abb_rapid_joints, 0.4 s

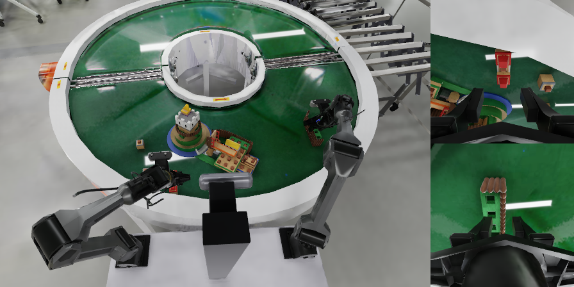R joints -25 128 -108 8 65 -29, 465 -472 75, 23 2 -97, -6 100 1, 32. L joints -48 70 -44 20 53 -60, 210 166 123, 41 -1 -91, -4 100 -3, 51. Camera -181 28 920, 57 -4 -82, -5 -100 1
T_ROB_R: MoveAbsJ [-24.7,128.1,-108.2,7.5,65.1,-28.8], vmax, fine, tool0;
T_ROB_R: g_MoveTo 31.5;
T_ROB_L: MoveAbsJ [-47.6,70.5,-43.8,20.4,53.2,-60.0], vmax, fine, tool0;
T_ROB_L: g_MoveTo 50.6;

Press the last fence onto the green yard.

T_ROB_R: MoveAbsJ [-24.5,128.0,-108.1,7.5,64.0,-28.7], vmax, fine, tool0;
T_ROB_R: g_MoveTo 32.1;
T_ROB_L: g_MoveTo 50.8;
